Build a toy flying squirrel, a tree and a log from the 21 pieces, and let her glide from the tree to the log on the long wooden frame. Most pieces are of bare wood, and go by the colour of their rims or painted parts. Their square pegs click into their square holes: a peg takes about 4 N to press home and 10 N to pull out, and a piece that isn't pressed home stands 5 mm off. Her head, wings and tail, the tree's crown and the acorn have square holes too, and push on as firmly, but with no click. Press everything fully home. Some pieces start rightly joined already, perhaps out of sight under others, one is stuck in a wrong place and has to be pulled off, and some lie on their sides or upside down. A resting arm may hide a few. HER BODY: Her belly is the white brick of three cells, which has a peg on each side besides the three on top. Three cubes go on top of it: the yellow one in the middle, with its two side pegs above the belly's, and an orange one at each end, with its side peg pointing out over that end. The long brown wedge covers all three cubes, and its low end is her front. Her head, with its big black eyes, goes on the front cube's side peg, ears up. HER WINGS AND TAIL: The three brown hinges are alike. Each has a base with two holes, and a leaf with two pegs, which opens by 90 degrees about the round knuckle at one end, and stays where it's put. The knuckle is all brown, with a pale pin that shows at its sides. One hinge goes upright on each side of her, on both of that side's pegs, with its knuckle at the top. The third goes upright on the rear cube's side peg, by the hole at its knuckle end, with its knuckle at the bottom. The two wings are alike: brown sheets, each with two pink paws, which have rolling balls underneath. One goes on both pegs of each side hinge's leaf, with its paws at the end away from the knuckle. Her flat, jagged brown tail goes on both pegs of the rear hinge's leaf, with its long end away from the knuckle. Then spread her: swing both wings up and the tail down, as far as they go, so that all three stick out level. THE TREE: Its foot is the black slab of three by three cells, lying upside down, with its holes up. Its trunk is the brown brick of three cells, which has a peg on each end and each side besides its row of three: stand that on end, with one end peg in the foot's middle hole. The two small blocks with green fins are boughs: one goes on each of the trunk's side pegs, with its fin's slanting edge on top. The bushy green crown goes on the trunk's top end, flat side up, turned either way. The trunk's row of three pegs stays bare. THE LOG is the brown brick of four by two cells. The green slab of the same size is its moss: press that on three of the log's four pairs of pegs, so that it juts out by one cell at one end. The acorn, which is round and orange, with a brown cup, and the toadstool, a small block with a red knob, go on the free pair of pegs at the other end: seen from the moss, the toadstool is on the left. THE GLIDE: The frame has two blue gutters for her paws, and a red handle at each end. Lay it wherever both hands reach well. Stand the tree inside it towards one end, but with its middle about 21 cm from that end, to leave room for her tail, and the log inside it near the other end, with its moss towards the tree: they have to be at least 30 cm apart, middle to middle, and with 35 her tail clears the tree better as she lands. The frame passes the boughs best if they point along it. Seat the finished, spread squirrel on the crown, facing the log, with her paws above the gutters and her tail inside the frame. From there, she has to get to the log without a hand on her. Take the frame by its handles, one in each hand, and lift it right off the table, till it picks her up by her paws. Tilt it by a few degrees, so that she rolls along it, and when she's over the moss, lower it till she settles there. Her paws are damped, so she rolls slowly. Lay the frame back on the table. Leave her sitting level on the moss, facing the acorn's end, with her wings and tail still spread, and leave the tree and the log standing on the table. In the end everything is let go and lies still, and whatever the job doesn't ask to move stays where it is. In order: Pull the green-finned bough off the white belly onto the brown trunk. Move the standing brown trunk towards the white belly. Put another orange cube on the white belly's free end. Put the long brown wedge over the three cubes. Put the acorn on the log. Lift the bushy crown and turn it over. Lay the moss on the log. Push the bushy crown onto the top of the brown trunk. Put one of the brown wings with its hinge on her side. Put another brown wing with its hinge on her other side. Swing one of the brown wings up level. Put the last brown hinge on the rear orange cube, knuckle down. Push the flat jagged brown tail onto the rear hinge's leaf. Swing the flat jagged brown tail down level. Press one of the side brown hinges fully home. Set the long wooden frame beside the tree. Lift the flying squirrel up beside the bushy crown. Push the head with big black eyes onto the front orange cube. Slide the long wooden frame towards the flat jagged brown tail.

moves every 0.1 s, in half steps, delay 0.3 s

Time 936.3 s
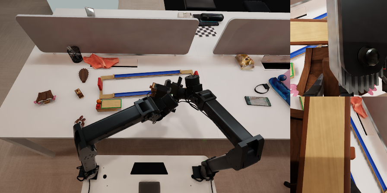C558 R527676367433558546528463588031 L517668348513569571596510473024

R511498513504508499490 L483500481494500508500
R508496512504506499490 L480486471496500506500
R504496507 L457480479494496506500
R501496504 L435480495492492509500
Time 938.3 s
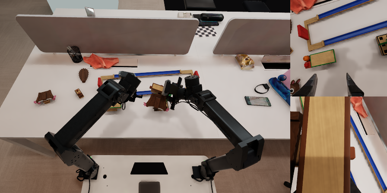C558 R527676367434559546528462588031 L473664357492579560598518490043

L453516504488496502500
L454518503487496500500
L444520504487496498500
L429522508485492499500
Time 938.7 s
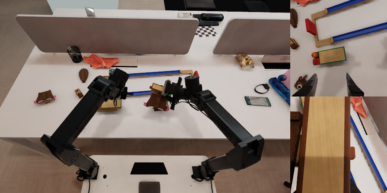C558 R527676367434559546528462588031 L461666359488583555598518494043

L454518501489496498500
L456518502489496498500
L445520506488496496500
L429522509488492496500
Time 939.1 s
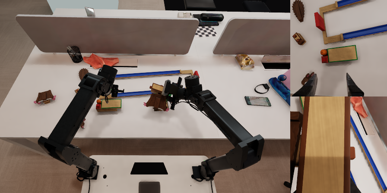C558 R527676367434559546528462588031 L448668362485586549598518500043

L456520507490496495500
L460520507490498495500
L449522511491496492500
L433522514491492492500
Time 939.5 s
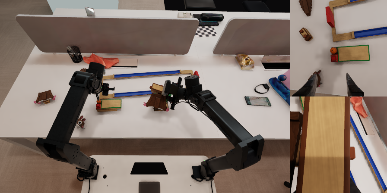C558 R527676367434559546528462588031 L436670363483588545599516505043

L457516510494496494500
L460518512496498493500
L450520513497496491500
L434522516495494491500
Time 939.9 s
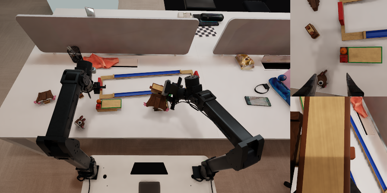C558 R527676367434559546528462588031 L424672365483590541599514510043

L458516512496498493500
L460516512498498494500
L450520513499496492500
L434522516499494492500
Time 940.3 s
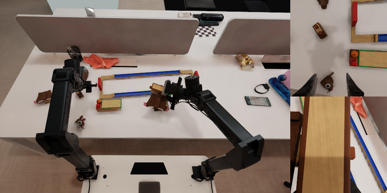C558 R527676367434559546528462588031 L413674368484591539598511514043

L458518512499498492500
L460518512500498494500
L448520514502498493500
L433524514502496493500
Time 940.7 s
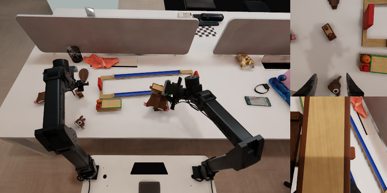C558 R527676367434559546528462588031 L401677370484591538598509519043

L457520510500498494500
L459520510502500493500
L449522511504498492500
L432526511504496492500
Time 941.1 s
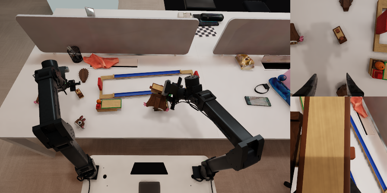C558 R527676367434559546528462588031 L390680371484591538597507523043

L456520509502498493500
L460520507502500493500
L450522509504500494500
L434530506504496494500
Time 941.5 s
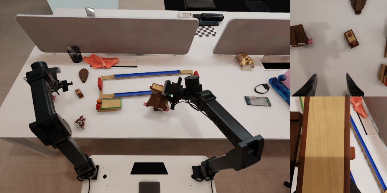C558 R527676367434559546528462588031 L378683372484591539596505527043

L455524505502498495500
L460522507504500494500
L452526508507500496500
L436532505507498496500
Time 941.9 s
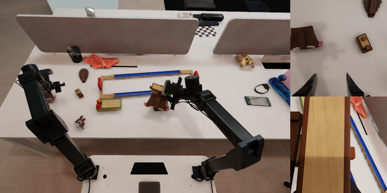C558 R527676367434559546528462588031 L368687373484590541596504529043

L454526503
L460526505505500496500
L452530508505500496500
L441538507507500496500
